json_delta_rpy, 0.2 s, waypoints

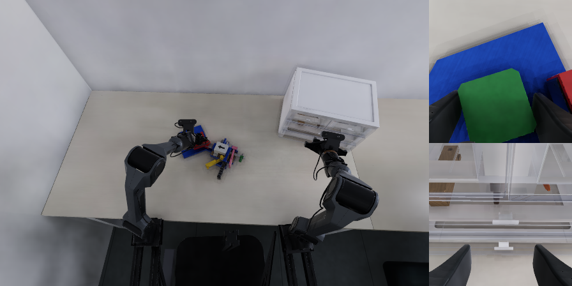R 375 -433 128, 79 -18 -58, -23 -97 -1, 53. L 422 158 38, 52 6 -85, 4 -100 -4, 61. Camera -93 13 992, 46 2 -89, 3 -100 -1

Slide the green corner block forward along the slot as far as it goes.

{"right": {"position": {"x": 0.0, "y": 0.0, "z": -0.3}, "rotation": {"roll": 0.1, "pitch": 0.1, "yaw": 0.0}, "grip": 0.55}, "left": {"position": {"x": 0.6, "y": 2.7, "z": 2.1}, "rotation": {"roll": -0.7, "pitch": 1.8, "yaw": -7.7}, "grip": 0.68}}
